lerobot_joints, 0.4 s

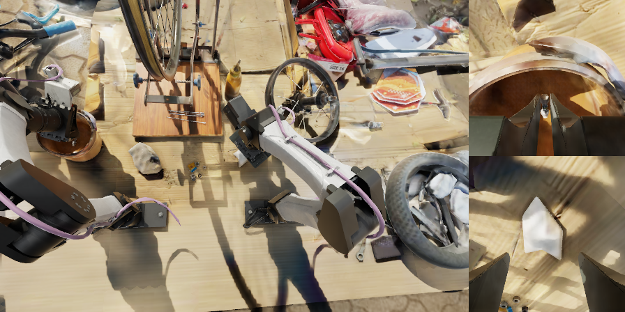R joints 32 80 49 -58 18 83, 195 -130 31, 19 -24 -95, -79 -62 0, 74. L joints 38 83 60 -52 19 53, 236 379 70, 39 -11 -91, -29 -96 -1, 10. Camera -6 0 712, 26 -13 -96, -3 -99 12
{"right_j1.pos": 32.1, "right_j2.pos": 79.6, "right_j3.pos": 49.5, "right_j4.pos": -58.1, "right_j5.pos": 17.9, "right_j6.pos": 83.5, "right_grip.pos": 86, "left_j1.pos": 38.3, "left_j2.pos": 83.0, "left_j3.pos": 59.8, "left_j4.pos": -52.0, "left_j5.pos": 19.3, "left_j6.pos": 52.8, "left_grip.pos": 12}

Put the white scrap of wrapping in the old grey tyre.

{"right_j1.pos": 32.4, "right_j2.pos": 79.6, "right_j3.pos": 48.7, "right_j4.pos": -57.8, "right_j5.pos": 19.5, "right_j6.pos": 83.8, "right_grip.pos": 86, "left_j1.pos": 39.1, "left_j2.pos": 82.8, "left_j3.pos": 60.0, "left_j4.pos": -52.0, "left_j5.pos": 20.5, "left_j6.pos": 51.8, "left_grip.pos": 28}
